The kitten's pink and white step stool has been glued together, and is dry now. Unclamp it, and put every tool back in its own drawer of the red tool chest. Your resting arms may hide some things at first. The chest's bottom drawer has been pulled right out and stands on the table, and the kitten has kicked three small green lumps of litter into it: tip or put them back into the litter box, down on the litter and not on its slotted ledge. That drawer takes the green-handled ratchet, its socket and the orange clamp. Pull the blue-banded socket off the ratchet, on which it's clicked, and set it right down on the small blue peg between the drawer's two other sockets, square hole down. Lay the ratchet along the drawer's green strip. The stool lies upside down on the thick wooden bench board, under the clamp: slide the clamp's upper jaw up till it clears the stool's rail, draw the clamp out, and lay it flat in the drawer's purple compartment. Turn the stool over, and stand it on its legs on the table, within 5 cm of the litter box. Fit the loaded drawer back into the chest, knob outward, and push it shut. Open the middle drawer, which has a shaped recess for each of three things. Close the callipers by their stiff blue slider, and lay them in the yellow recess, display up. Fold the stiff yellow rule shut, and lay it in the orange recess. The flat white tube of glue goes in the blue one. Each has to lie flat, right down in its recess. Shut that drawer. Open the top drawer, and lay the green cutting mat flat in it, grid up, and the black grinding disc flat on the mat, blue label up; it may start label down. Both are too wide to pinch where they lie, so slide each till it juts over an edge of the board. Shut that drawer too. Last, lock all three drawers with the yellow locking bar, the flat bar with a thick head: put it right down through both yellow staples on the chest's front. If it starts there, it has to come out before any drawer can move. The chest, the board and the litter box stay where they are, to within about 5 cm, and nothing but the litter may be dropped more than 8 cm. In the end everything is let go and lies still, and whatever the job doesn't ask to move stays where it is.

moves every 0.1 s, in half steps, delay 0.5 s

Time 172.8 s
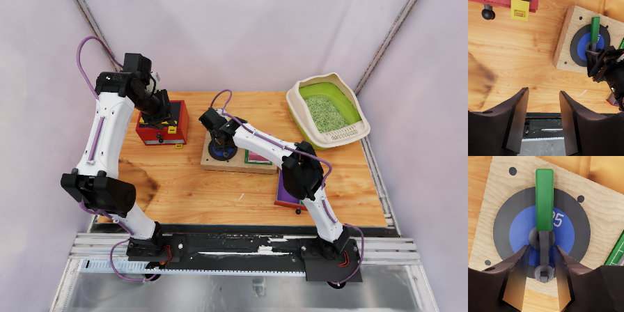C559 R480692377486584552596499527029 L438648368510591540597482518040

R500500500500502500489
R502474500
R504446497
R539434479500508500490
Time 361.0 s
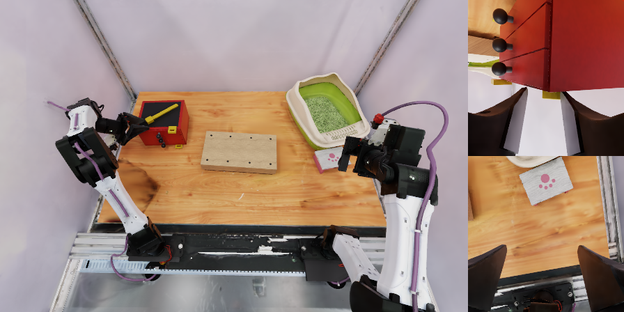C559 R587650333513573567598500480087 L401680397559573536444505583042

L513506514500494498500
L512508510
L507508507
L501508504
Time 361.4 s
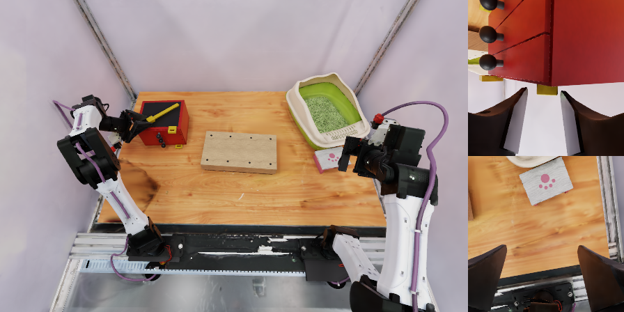C559 R587650333513573567598500480087 L404680401557572540440503580042

L498508500
L496508501
L496508501
L498506500
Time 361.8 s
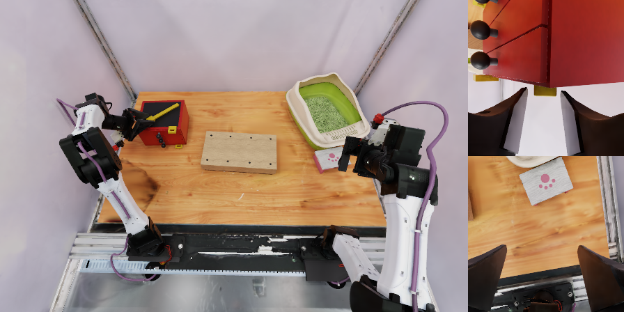C559 R587650333513573567598500480087 L406679402557571541439504579042

hold
hold
L498496500
L498494500
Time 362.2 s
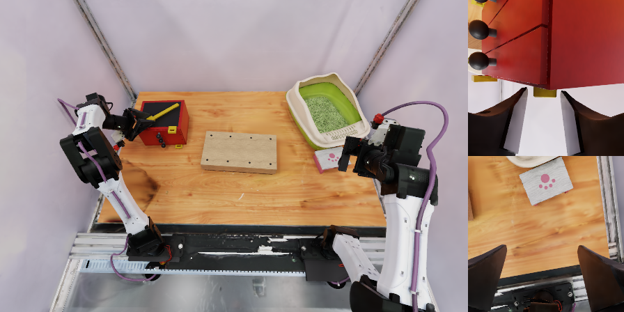C559 R587650333513573567598500480087 L406680402557571541438504579042

L500496498
hold
hold
hold
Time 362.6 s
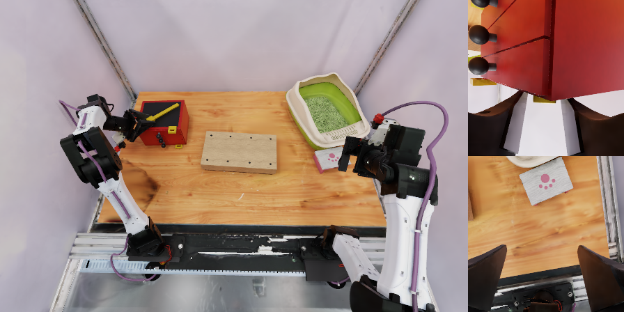C559 R587650333513573567598500480087 L406681403557571541438505578042

hold
L498504498
L498506498
L498506498500500500460
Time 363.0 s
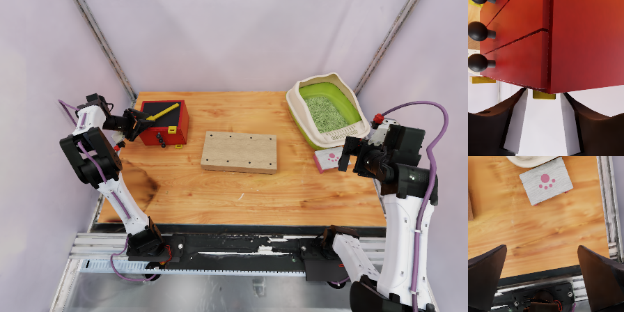C559 R587650333513573567598500480087 L406680403557571542437504578042

L498506498500500500460
L498504498500500502470
L498502498500500502475
L498502498500500500475
L498502498500500500475
L498474500
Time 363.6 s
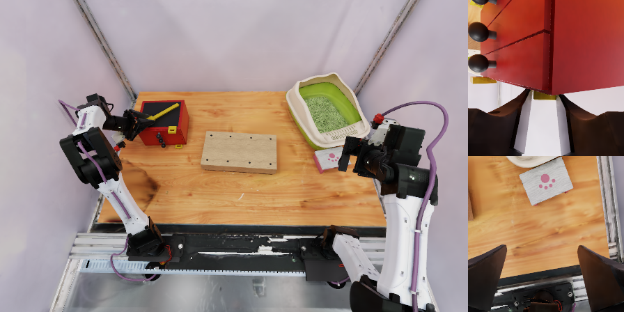C559 R587650333513573567598500480087 L406680402557571542437504578026

L500444500
L506424501509514515490
L511408504520526529490
L518422499529542545490
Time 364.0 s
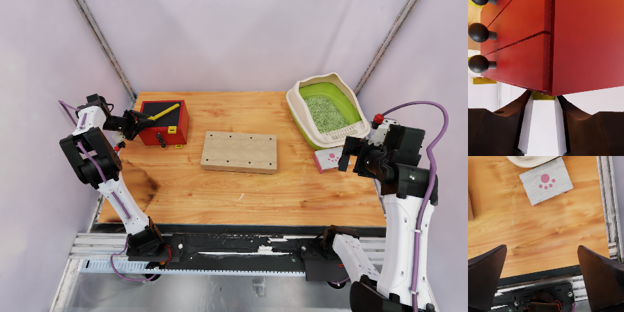C559 R587650333513573567598500480087 L406680402557571542437504578026

L529440494533554557490
L535454491536562562490
L533456492539566566490
L528454495541566570490
L524452496542566572490
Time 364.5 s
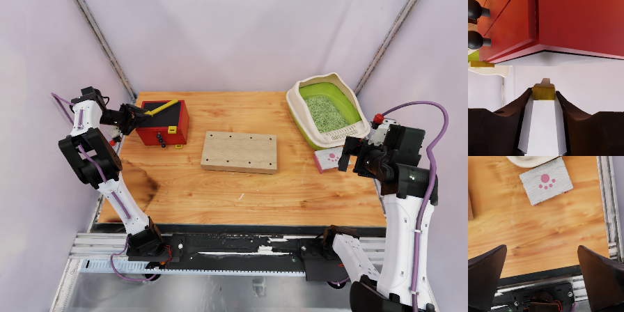C559 R587650333513573567598500480087 L405670404553573543443493582026

L522448496544566573490
L522448498543566575490
L520448500543566575490
L519446503543566577490
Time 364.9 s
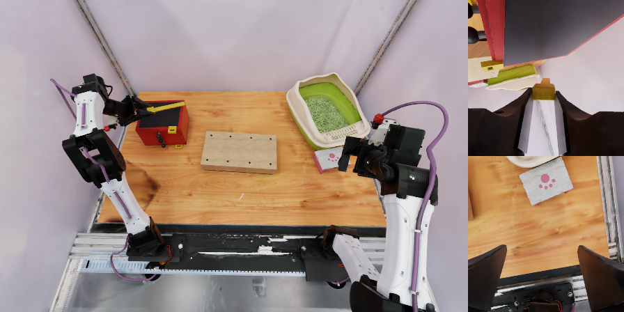C559 R587650333513573567598500480087 L412665402546579540475468591026

L517442503541566578490
L515438505541564578490
L512426508541564580490
L513422506541562580490
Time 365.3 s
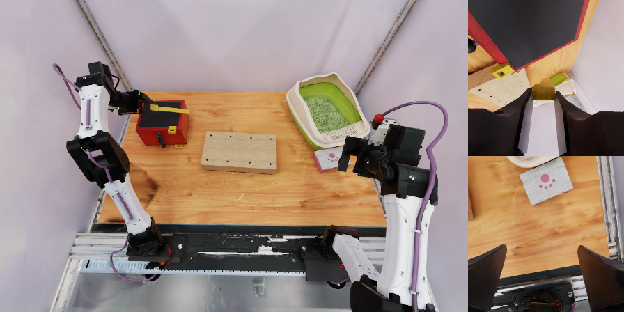C559 R587650333513573567598500480087 L417660401534584543516450585026

L513424506540562582490
L513430506540560582490
L512436508538558584490
L510442512540556586490
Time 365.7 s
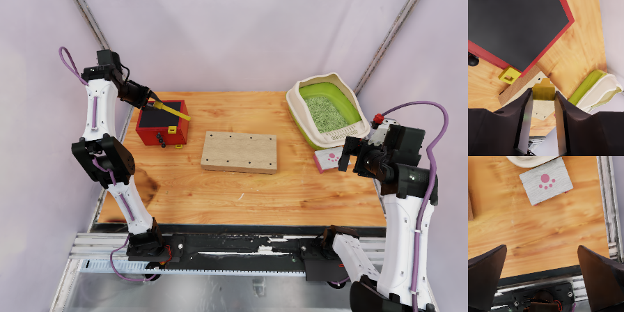C559 R587650333513573567598500480087 L423654401522585548557449564026

L506454519539548578490
L502470522534542571490
L491476530528526552490
L484478534523512534490
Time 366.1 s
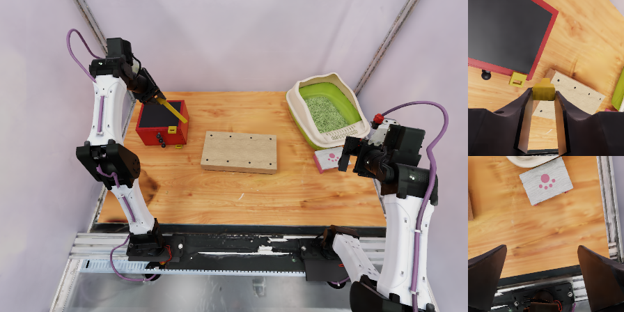C559 R587650333513573567598500480087 L428647399511582556588466533026

L484478532518504521490
L487478527517500513490
L490478524514498510490
L492480522514498508490
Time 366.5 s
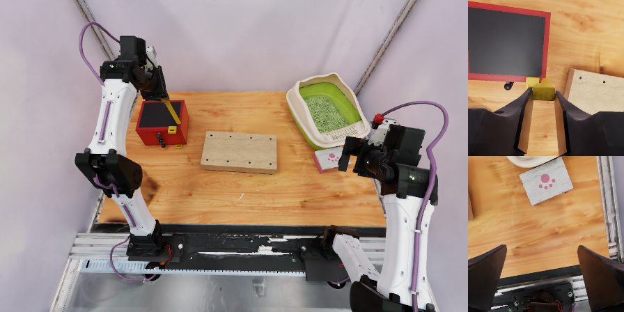C559 R587650333513573567598500480087 L431644397502577564600492506026

L495480519511498504490
L499484514509500502490
L501488508
L503492506
